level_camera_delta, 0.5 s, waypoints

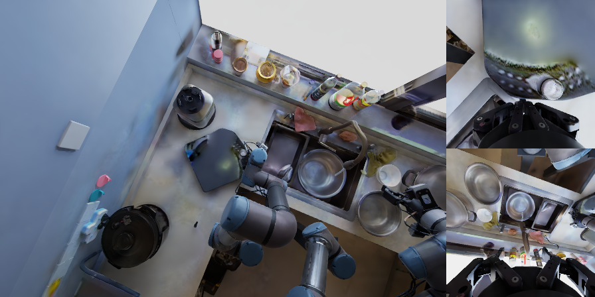R 661 844 -56, 4 88 48, -99 -2 13, 87. L 168 1333 86, 0 100 0, -33 0 94, 0. Camera 1358, -1 99 12, 100 1 0

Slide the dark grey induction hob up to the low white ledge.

R500500500500500500501 L492504491500501500501
